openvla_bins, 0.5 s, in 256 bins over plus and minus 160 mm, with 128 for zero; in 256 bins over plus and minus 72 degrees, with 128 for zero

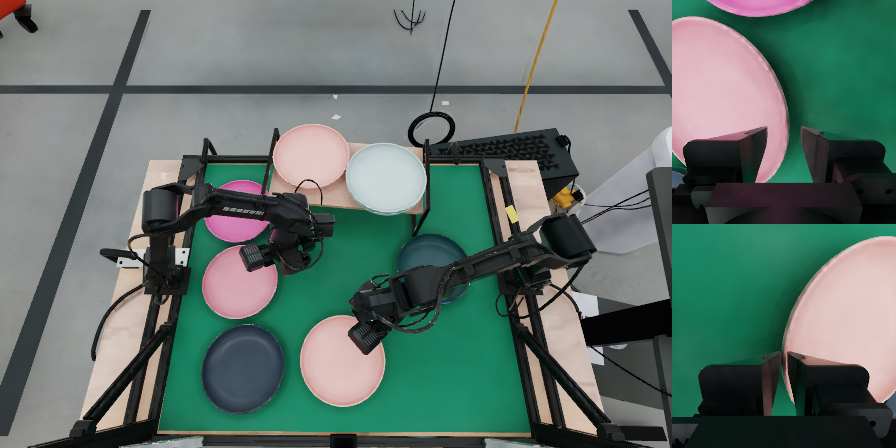R 89 256 818, -29 61 74, -70 40 -60, 5. L -166 98 903, -33 54 77, 81 -26 53, 30. Camera 906, -1 -41 -91

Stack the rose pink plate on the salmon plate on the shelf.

128 134 141 128 127 128 69 126 132 134 128 129 129 0
